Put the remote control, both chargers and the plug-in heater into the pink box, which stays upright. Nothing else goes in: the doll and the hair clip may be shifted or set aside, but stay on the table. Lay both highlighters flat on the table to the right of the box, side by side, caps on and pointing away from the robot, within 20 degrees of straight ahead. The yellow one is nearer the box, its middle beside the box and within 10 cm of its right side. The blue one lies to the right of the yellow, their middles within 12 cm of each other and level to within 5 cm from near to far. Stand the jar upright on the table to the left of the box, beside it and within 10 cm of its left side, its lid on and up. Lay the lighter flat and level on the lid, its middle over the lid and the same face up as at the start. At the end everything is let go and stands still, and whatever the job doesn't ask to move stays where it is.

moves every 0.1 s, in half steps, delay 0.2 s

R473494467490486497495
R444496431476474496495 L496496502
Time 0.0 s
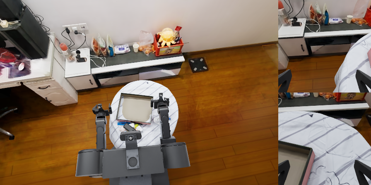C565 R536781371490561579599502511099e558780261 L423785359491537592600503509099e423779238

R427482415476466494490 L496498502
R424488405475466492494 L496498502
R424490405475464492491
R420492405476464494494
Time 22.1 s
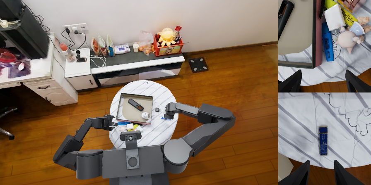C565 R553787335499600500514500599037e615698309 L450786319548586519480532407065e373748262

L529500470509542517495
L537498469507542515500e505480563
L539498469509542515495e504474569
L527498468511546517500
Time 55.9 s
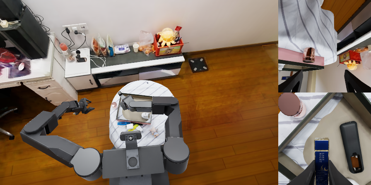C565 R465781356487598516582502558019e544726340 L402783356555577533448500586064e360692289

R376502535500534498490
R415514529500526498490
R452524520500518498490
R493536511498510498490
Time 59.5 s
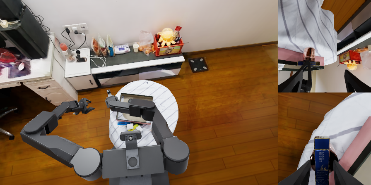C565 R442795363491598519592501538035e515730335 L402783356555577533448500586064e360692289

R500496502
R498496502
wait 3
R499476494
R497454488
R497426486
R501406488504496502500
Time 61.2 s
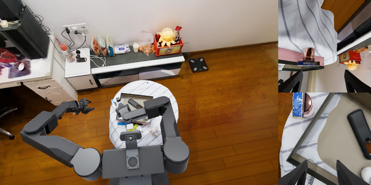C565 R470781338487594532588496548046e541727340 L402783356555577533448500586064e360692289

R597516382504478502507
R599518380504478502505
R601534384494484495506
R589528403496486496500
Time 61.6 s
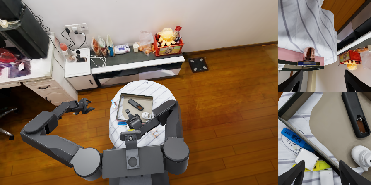C565 R491783317479589539580493559055e555735334 L402783356555577533448500586064e360692289

R543510448500492500500e539526471
R518506476
R499502492
R497500492
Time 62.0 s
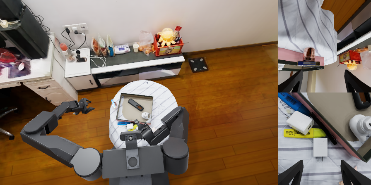C565 R501786309478589539578492562058e564741329 L402783356555577533448500586064e360692289

R497500492
R497500494
R497500494
R497500494
R496500496
R496500498
hold
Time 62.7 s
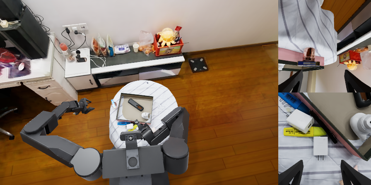C565 R500786308478590538578493563058e564742328 L402783356555577533448500586064e360692289

hold
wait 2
R507516495495502506500
R515530489491504511500
R523520488491506509500e590534432
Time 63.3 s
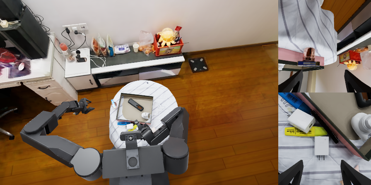C565 R498787308475590537577495564058e567743326 L402783356555577533448500586064e360692289

R526510498494508501500e554516461
R503504514
R496510520
R501522516e525518468
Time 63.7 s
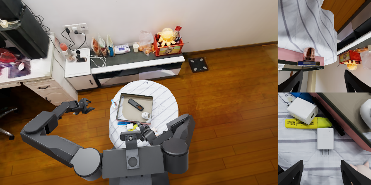C565 R500790306471590533577502563058e576749317 L402783356555577533448500586064e360692289

R503530516e525522462
R511536515501506494500
R512532521503506494500
R506528525504504496500e516510479
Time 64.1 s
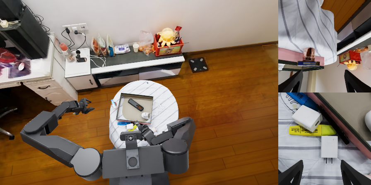C565 R498794306471590532577503564058e578751314 L402783356555577533448500586064e360692289

R507532517e514512475
R511536515501506494500
R512534519501504494500
R508532519
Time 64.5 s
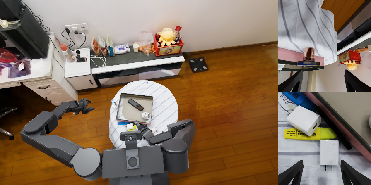C565 R497798309471590533577502564058e579753311 L402783356555577533448500586064e360692289

R507532517
R507532515
R505532514
R505530516
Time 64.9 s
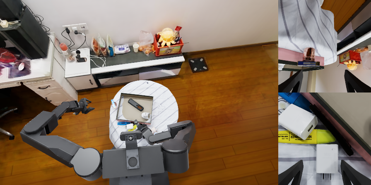C565 R496802311471590533577502563058e579754309 L402783356555577533448500586064e360692289

R503532514
R503522510
R503512506
R504506504
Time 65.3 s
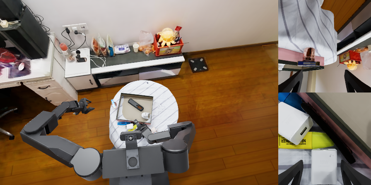C565 R496807313472590533578501563058e579755308 L402783356555577533448500586064e360692289

R503506506
R503506506
R506506505
R504504502
hold
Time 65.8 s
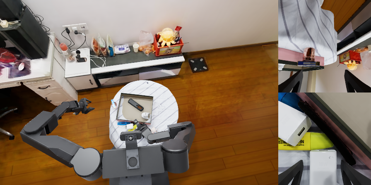C565 R496807313473590533578500563058e579755308 L402783356555577533448500586064e360692289

hold
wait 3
R500500502500500500460
R500500500500500500460
R500500502502500500460
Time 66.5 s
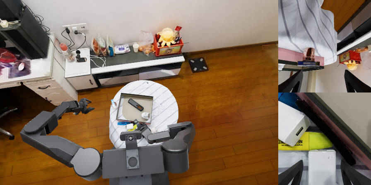C565 R497807313473590533578500562044e579755308 L402783356555577533448500586064e360692289

R500500500500500500464
R500500498500500500464
R500500500500500500464
R505476492
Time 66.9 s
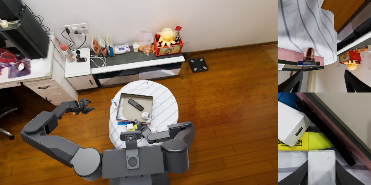C565 R497807313473590534578500562037e579755308 L402783356555577533448500586064e360692289

R509454487
R504418482
R501394490504496504490
R496398500503496506490
R494420495501494506490e491476531
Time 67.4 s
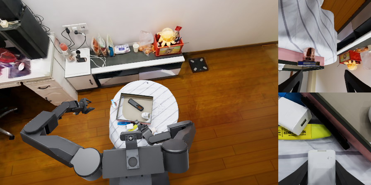C565 R500794310476591534580499560037e578752312 L402783356555577533448500586064e360692289

R491454493501494506490e495494510
R492478495
R496490500
R496490500
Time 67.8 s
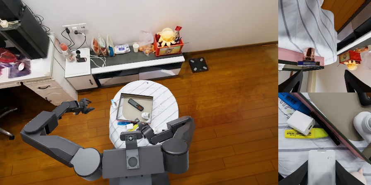C565 R500788310474591534579500562037e577749316 L402783356555577533448500586064e360692289

R496492500
R496490502
R496494502
R498494502
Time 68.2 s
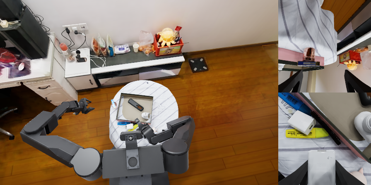C565 R499787309474591533579500562037e577749316 L402783356555577533448500586064e360692289

R498496504
R498496502
hold
hold
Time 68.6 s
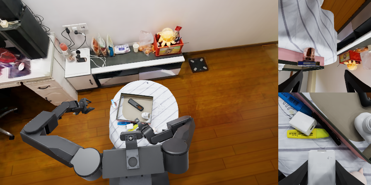C565 R499787310473590533578500562037e577748317 L402783356555577533448500586064e360692289

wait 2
R475496530500482500490
R449492558500464498490
R432478606510460503490
R426486616506456501490
R427494622508456499490
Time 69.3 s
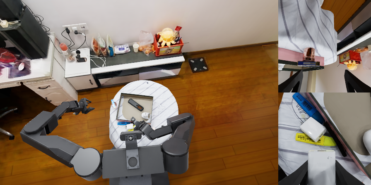C565 R487784317463591521555503584037e576740324 L402783356555577533448500586064e360692289

R427496626508456497490
R431504626506458497490
R431508626504458496490
R462542595503478494490
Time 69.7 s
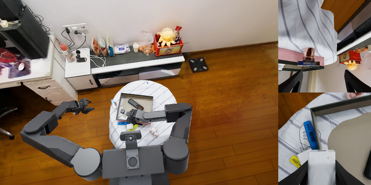C565 R472782333456589508522502598036e570729333 L402783356555577533448500586064e360692289

R486570567505500494490e468522501
R510590523501504494490e487548483
R512598499492506495490
R506578501
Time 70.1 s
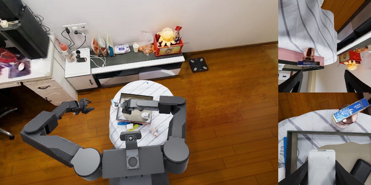C565 R466789346456589507510498599036e562725338 L402783356555577533448500586064e360692289

R506568503
R510558505
R512558495
R508540495
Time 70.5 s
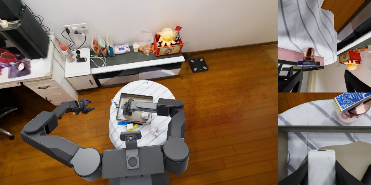C565 R465800347456589506511499599036e560731336 L402783356555577533448500586064e360692289

R508524497
R506514497
R506514497
R506514497
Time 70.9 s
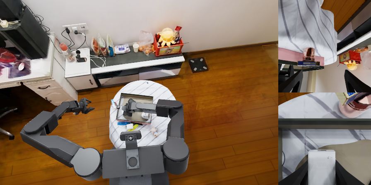C565 R466802347456590506511499599036e559732336 L402783356555577533448500586064e360692289

R506514497
R506514497498500498520
R504510496498500498520
R502504500500500500519
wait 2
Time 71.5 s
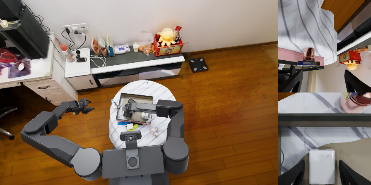C565 R466804346457590505511499599055e559733335 L402783356555577533448500586064e360692289

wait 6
R510482499
R520460498
R524428496
R528408498
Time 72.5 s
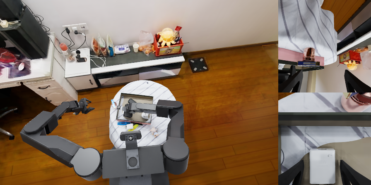C565 R469802344459591504511501599055e562730336 L402783356555577533448500586064e360692289

R518404496504476500500
R510414481504452496500
R504446476505446492500e492448523
R504470474503444492500e480462520
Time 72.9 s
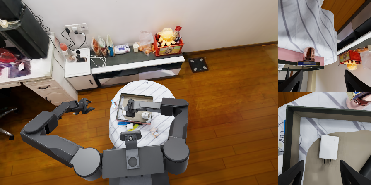C565 R472789341460592497494500600055e566725337 L402783356555577533448500586064e360692289

R498486474503444492506
R496494480505446488506
R493488487507446489506
R493488485505446490500
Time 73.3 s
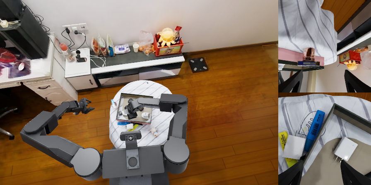C565 R474787333471594482454502589060e561718341 L402783356555577533448500586064e360692289

R496492482505444490500
R496494482505444488500
R494492481505446488500
R492492481505444490500e435490506
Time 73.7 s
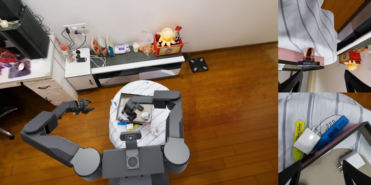C565 R475787327487596474422506562063e549712345 L402783356555577533448500586064e360692289

R494490479505444490506e436494502
R490492477503448492506
R488490473503446492506
R487492471501444492500
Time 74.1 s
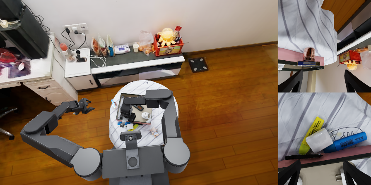C565 R477787321509597477403514520069e535711345 L402783356555577533448500586064e360692289

R487492471501448494500e434494492
R483496464497454494500e426460495
R496490478500470496500
R494480495506486501500
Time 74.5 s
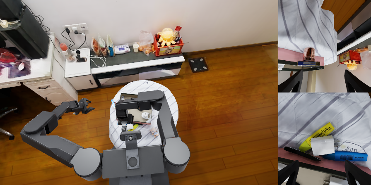C565 R475788316521595479402519490070e526711344 L402783356555577533448500586064e360692289

R502490500
R504492502
R502492502
R502492502
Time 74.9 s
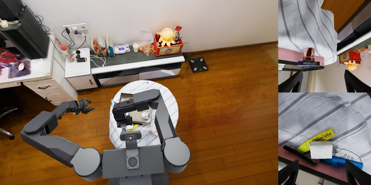C565 R474787315522596482403519485070e520707344 L402783356555577533448500586064e360692289

R502492502
R502494502
R502498504
hold
hold
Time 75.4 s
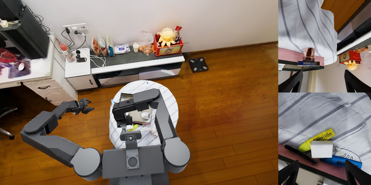C565 R474786315522596483403519484070e520706344 L402783356555577533448500586064e360692289

hold
hold
R506528499
R510552497498498500500
R514566479492502499500
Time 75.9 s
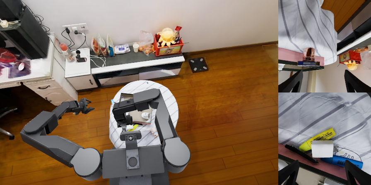C565 R475787318522597486403520484070e521708344 L402783356555577533448500586064e360692289

R513564471492502499500e491520493
R512554483e478494496
R522550500505496494500
R504526502
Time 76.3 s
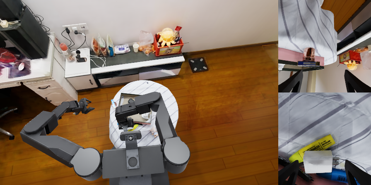C565 R478800313522596481403519484070e522714343 L402783356555577533448500586064e360692289

R498510496e486496497
R496502496e486494499
R498502496
R492498501
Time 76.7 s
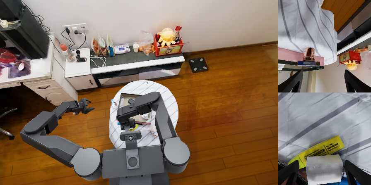C565 R479803313522596482403519484070e521714343 L402783356555577533448500586064e360692289

R494498499
R494500499
hold
hold
